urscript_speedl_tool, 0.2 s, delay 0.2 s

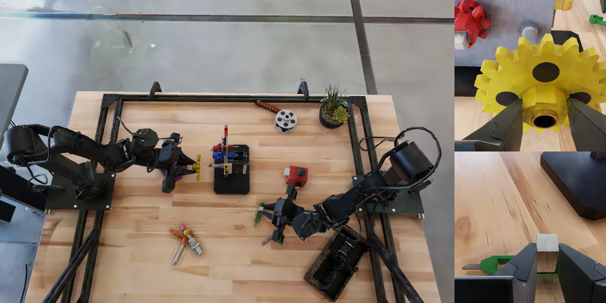R 113 994 240, -81 49 31, 35 0 94, 12. L -113 951 370, 89 45 -3, -2 -3 -100, 26. Camera 1030, 0 91 41, 100 0 0

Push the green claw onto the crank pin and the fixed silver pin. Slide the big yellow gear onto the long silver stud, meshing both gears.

speedl(in_tool([-0.002, -0.001, 0.004, 0.00, 0.00, 0.00]), a=5) # right
rq_move(255) # right
speedl(in_tool([0.001, -0.007, 0.007, -0.05, 0.05, -0.11]), a=5) # left
rq_move(255) # left
